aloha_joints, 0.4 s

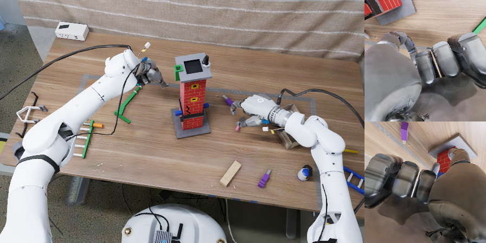R joints -25 -50 -28 -69 -26 47 24, 595 -198 138, 8 33 -94, -88 -42 -22, 28, tips -49 -143 234, -46 -178 233, -20 -143 135, 1 -143 131, 21 -149 124. L joints -12 27 67 -69 -8 54 -37, 693 83 156, -32 -47 -82, 71 45 -54, 0, tips -57 161 212, -58 167 214, -32 149 122, -11 151 120, 9 156 112. Camera 32 -62 1116, 47 6 -88, 12 -99 0
[-0.214, 0.471, 1.171, -1.207, -0.135, 0.937, -0.653, 0.00, -0.057, 0.161, 0.212, -0.058, 0.167, 0.214, -0.032, 0.149, 0.122, -0.011, 0.151, 0.120, 0.009, 0.156, 0.112, -0.435, -0.866, -0.482, -1.208, -0.445, 0.814, 0.421, 0.29, -0.049, -0.143, 0.234, -0.046, -0.178, 0.233, -0.020, -0.143, 0.135, 0.001, -0.143, 0.131, 0.021, -0.149, 0.124]

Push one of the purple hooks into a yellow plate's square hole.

[-0.214, 0.471, 1.171, -1.207, -0.135, 0.937, -0.653, 0.00, -0.057, 0.161, 0.213, -0.058, 0.167, 0.214, -0.032, 0.149, 0.122, -0.011, 0.151, 0.120, 0.009, 0.156, 0.112, -0.602, -1.015, -0.407, -1.399, -0.547, 0.836, 0.314, 0.32, -0.049, -0.143, 0.234, -0.046, -0.178, 0.233, -0.020, -0.142, 0.135, 0.001, -0.143, 0.131, 0.021, -0.149, 0.124]
